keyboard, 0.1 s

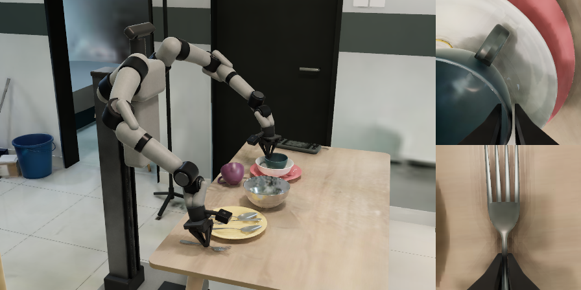R -38 822 1342, 24 97 -8, -38 1 -93, 4. L 220 766 1967, 6 100 -4, -65 7 76, 10. Camera 840, 0 34 94, 100 0 0

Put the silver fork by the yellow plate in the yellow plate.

R> a1 r8 w1 x4 L> z22
